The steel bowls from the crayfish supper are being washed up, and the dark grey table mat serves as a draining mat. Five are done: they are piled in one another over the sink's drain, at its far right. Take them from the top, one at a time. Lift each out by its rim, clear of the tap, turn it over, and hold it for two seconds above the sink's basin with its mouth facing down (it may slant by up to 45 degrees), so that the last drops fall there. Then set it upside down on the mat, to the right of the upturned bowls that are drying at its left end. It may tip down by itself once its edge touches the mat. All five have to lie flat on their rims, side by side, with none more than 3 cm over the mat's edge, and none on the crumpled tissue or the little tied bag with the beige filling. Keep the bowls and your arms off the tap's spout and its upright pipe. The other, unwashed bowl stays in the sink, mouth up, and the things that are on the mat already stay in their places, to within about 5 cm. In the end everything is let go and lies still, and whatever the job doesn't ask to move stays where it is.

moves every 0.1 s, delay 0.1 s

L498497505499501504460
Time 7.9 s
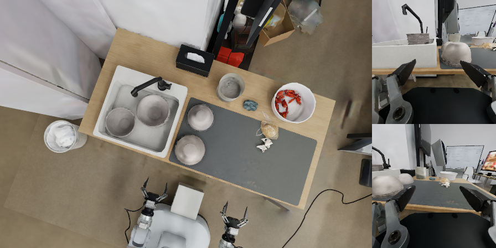C586 R567798173527498596596496473102e523805013 L463807201529502596596505471102e413802044

L496494511498502508460
L492483522499506515460e451510540
L489477529498509521460e435510558
L486468539500513527460
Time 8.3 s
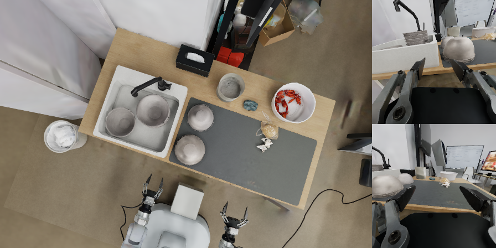C586 R567798173527498596596496473102e523805013 L461806207534512593592518465057e402803054

L484464545501517529467
L480463551502518532481
L477467553502518532493
L478471554502518532500
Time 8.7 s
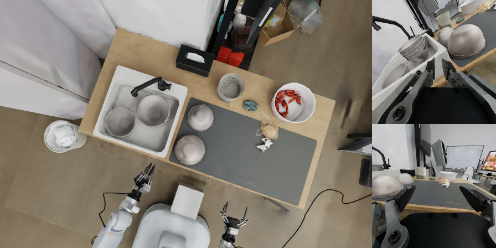C586 R567798173527498596596496473102e523805013 L456795223548531582564552443019e375798089

L476475555501517532500
L478480555500517532500
L477484555500517533500e488422573
L476488555499517532500e514464570
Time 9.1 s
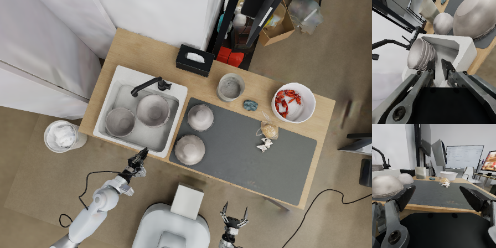C586 R567798173527498596596496473102e523805013 L450787243550553569518571432018e358770124

L478489557498519533500e536492576
L481487557498519530500e543497574
L483485553498518526500e544490568
L488486539498512516500
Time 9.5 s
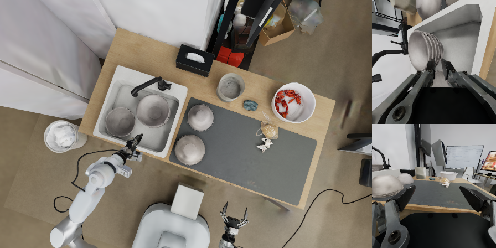C586 R567798173527498596596496473102e523805013 L443785260540573555471567432018e367764147

L492491525499507508500
L496497512499504504500
L499499504e500493503
Le497494499
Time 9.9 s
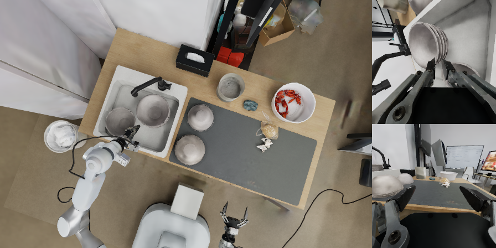C586 R567798173527498596596496473102e523805013 L441782269536579550456562435018e375761159

hold
hold
hold
L502504502
L505508502
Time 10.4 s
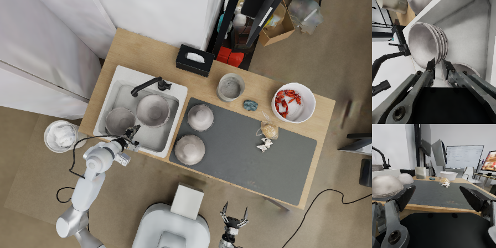C586 R567798173527498596596496473102e523805013 L441782269536579550456561435018e375759159

L508515504
L511520505e501499501
L509519506e500497501
L505515506
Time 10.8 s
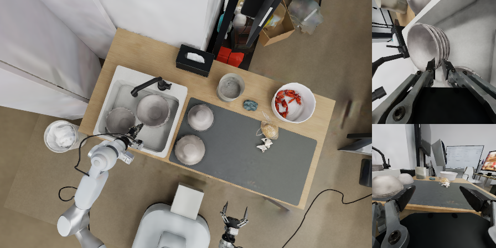C586 R567798173527498596596496473102e523805013 L444788271536579550456562435018e376760160

L503510507
L505510505
L502506503
L501504501
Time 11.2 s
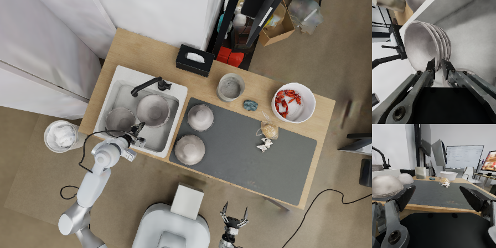C586 R567798173527498596596496473102e523805013 L446791273536579550456562435018e377760161

L500502500
L501502500
L501502499
L501502499
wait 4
L501501500500500499482
L501501500500500499482
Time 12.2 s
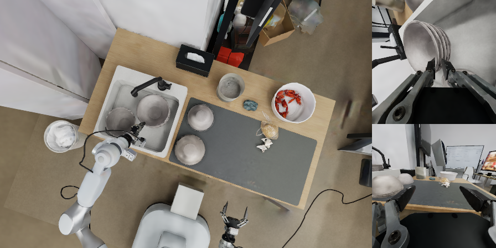C586 R567798173527498596596496473102e523805013 L446792274536579550456562435015e377760161

L500500500500500500489
L500499500500500500493
L500499500500500500493
L500499501501500500493
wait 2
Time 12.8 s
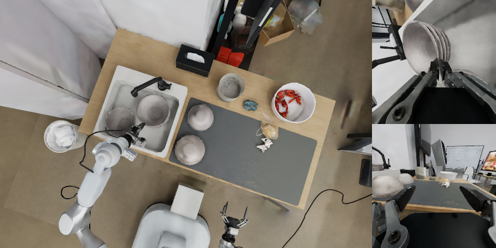C586 R567798173527498596596496473102e523805013 L446792274536579550456562435008e377760161

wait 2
L499492500
L499485500
L499470498
L499459497
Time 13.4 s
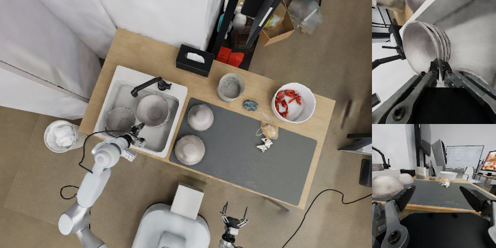C586 R567798173527498596596496473102e523805013 L445789273536579550455561435008e377759161

L501455484497490492493
L502457472494480485493e482484488
L505470468494476479493e473490475
L507483471496475475493
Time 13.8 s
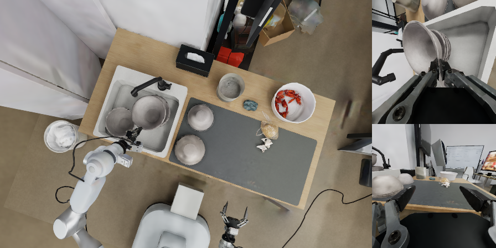C586 R567798173527498596596496473102e523805013 L446773265538576552480562424008e373755158

L508496472496477471493
L508499473498479469493
L504499476497481468493
L503499476496483467493
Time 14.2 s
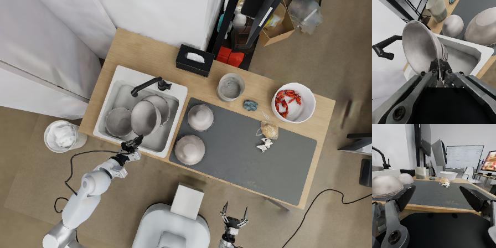C586 R567798173527498596596496473102e523805013 L449768256550559564533555423008e361757142

L500497480495485465493
L500497481495487465493e484504453
L498495484493489462493e495527458
L496495485491491462493
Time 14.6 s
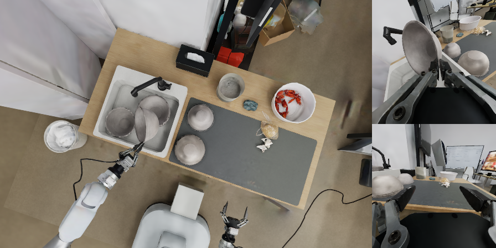C586 R567798173527498596596496473102e523805013 L450765248561534572569522431008e356763124

L494493490490494461493
L494488493491497461493e518545474
L491487497491499461493e515531479
L488493500489500462493
